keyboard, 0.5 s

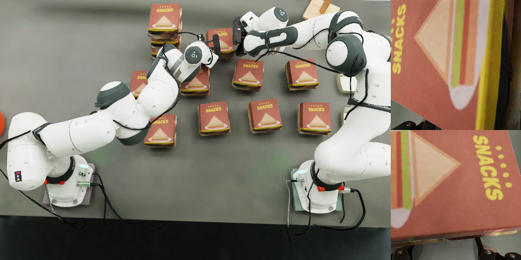R 195 1205 863, -40 89 21, 3 -21 98, 64. L 43 1209 866, 15 75 64, 17 62 -77, 18. Camera 1242, 0 94 33, 100 0 0

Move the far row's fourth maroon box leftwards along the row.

R> a1 r11 L> d4 r12 x1
